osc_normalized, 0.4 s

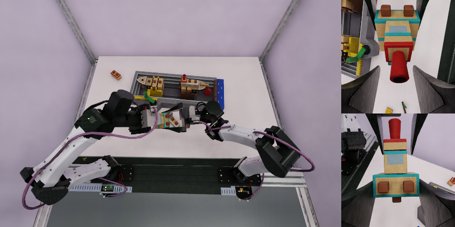R 180 50 236, -14 99 10, 92 10 37, 63. L 169 123 252, 33 -65 -68, -93 -10 -35, 53. Camera -168 6 935, 48 2 -88, 2 -100 -2

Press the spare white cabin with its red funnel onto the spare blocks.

[-0.008, 0.000, 0.001, 0.000, 0.000, 0.000, 0.49, 0.001, -0.001, 0.003, 0.000, 0.000, 0.000, -0.24]
